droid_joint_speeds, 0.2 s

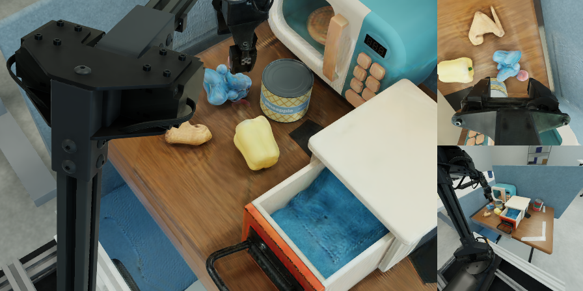R joints 36 23 -7 -1 66 53, 321 232 101, 5 14 -99, 30 94 15, 51. Camera 32 -154 593, 33 47 -82, 82 -57 0

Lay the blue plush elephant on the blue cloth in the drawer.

[-0.02, 0.14, 0.23, 0.08, -0.40, -0.32, 0.00]
